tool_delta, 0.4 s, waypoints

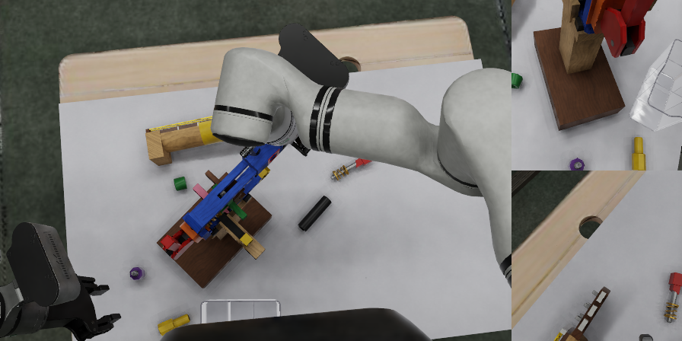R 58 830 222, 21 96 19, 72 -2 -70, 10. L -215 831 -32, 40 92 1, 45 -19 -87, 38. Camera 1018, 0 98 19, 100 0 0

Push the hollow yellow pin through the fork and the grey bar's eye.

R497499499500499500490 L469516537506504506501
